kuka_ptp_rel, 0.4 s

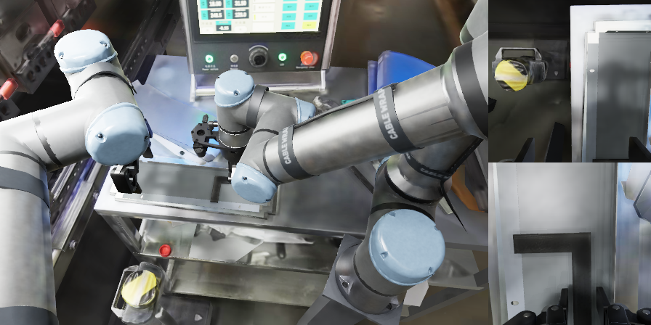R joints -83 -92 -137 -42 90 -15, 386 -394 44, 0 0 -100, 37 -93 0, 30. L joints -125 -126 -65 -79 90 -57, 523 -227 180, -1 0 -100, 36 -93 0, 87. Camera 155 8 764, 27 -51 -82, -88 -47 0

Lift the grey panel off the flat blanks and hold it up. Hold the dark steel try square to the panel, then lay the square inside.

R: PTP_REL {A1 -0.54, A2 9.44, A3 4.57, A4 -14.08, A5 0.00, A6 -0.33}
R: GRIP(70.5)
L: GRIP(87.2)
